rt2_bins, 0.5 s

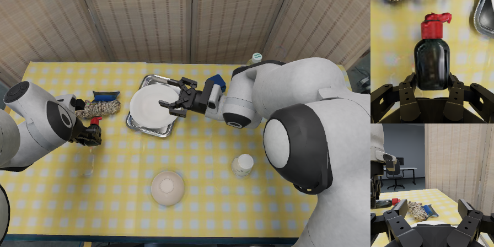R 566 35 165, 33 94 0, 94 -33 -1, 80. L 421 307 79, -4 -20 -98, -1 -98 20, 47. Camera 126 -22 898, 40 -1 -92, -3 -100 0

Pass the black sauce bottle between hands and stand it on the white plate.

0 128 128 128 128 128 128 15 154 107 140 91 110 70 233
